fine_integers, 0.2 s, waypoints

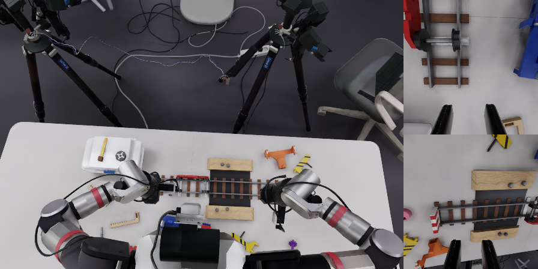R 262 -278 195, 7 18 -98, -2 98 18, 22. L 276 180 94, 0 -18 -98, -100 0 0, 35. Camera 46 -34 1358, 37 2 -93, 5 -100 -1
26229,-27839,19451,-208,30622,2772,2187,27645,18049,9399,21351,-21254,1933,3529

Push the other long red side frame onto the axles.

26242,-27839,19457,-208,30618,2759,2296,22085,21988,9281,21462,-21545,1374,4501
